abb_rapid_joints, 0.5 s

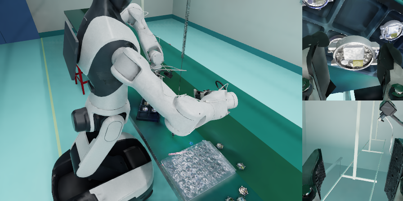R joints -35 -17 23 -91 134 52 9, 424 -223 254, 24 86 -45, -97 24 -7, 55. L joints -15 -67 44 -105 -68 36 -12, 316 84 117, 0 -15 -99, -7 -99 15, 40. Camera -228 -853 886, 36 69 -62, 88 -47 0
T_ROB_R: MoveAbsJ [-34.5,-17.2,22.7,-90.6,134.1,51.6,9.4], vmax, fine, tool0;
T_ROB_R: g_MoveTo 55.4;
T_ROB_L: MoveAbsJ [-15.0,-67.0,43.7,-105.0,-67.8,36.4,-11.9], vmax, fine, tool0;
T_ROB_L: g_MoveTo 39.9;

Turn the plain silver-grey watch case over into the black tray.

T_ROB_R: MoveAbsJ [-33.9,-17.1,21.7,-90.7,134.2,51.4,9.6], vmax, fine, tool0;
T_ROB_R: g_MoveTo 56.1;
T_ROB_L: MoveAbsJ [-10.3,-63.8,48.9,-107.3,-66.5,37.4,-5.3], vmax, fine, tool0;
T_ROB_L: g_MoveTo 29.6;
